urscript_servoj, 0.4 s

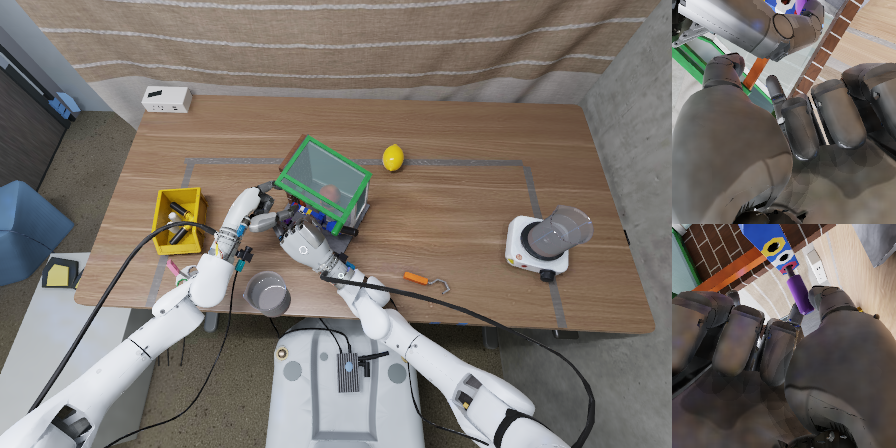R joints -43 -15 -57 -71 -102 -23 -39, 519 151 88, 87 32 -37, -21 -43 -88, 10, tips -49 -153 232, -48 -171 234, -26 -143 137, -5 -145 133, 14 -152 126. L joints 56 55 35 -104 -6 -9 23, 538 124 156, 30 -84 -46, 95 32 4, 29, tips -60 150 217, -60 189 218, -29 154 120, -8 155 117, 11 162 110. Camera 146 2 863, 42 2 -91, 2 -100 -2
servoj([-0.7543, -0.2649, -1.0005, -1.2384, -1.7840, -0.4002, -0.6796]) # right
rq_move(228) # right
set_thumb([-0.049, -0.153, 0.232]) # right
set_index([-0.048, -0.171, 0.234]) # right
set_middle([-0.026, -0.143, 0.137]) # right
set_ring([-0.005, -0.145, 0.133]) # right
set_little([0.014, -0.152, 0.126]) # right
servoj([0.9846, 0.9541, 0.6067, -1.8177, -0.1084, -0.1549, 0.4079]) # left
rq_move(179) # left
set_thumb([-0.060, 0.150, 0.217]) # left
set_index([-0.060, 0.189, 0.218]) # left
set_middle([-0.029, 0.154, 0.120]) # left
set_ring([-0.008, 0.155, 0.117]) # left
set_little([0.011, 0.162, 0.110]) # left

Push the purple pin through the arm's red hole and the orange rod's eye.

servoj([-0.7582, -0.2662, -1.0029, -1.2449, -1.7861, -0.4021, -0.6760]) # right
rq_move(246) # right
set_little([0.014, -0.152, 0.125]) # right
servoj([0.9248, 0.8891, 0.6440, -1.7668, -0.0699, -0.1362, 0.3976]) # left
rq_move(181) # left
set_index([-0.059, 0.189, 0.218]) # left
